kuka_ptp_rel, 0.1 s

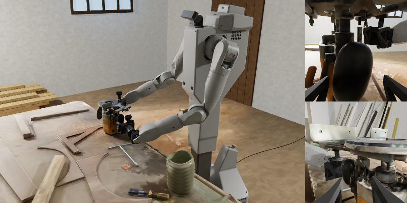R joints -9 -35 13 56 -57 26 90, 540 -339 198, 30 92 25, 95 -31 0, 39. L joints 17 -1 -27 -50 17 -29 61, 557 -175 138, 17 -97 17, -99 -17 1, 74. Camera 1022 1690 990, -33 -88 -34, -94 35 0

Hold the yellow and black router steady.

R: PTP_REL {A1 -0.64, A2 0.29, A3 0.18, A4 -0.49, A5 -0.17, A6 0.08, A7 0.77}
R: GRIP(38.0)
L: PTP_REL {A1 0.63, A2 0.41, A3 -1.96, A4 0.33, A5 1.30, A6 -0.28, A7 -0.72}
L: GRIP(71.3)
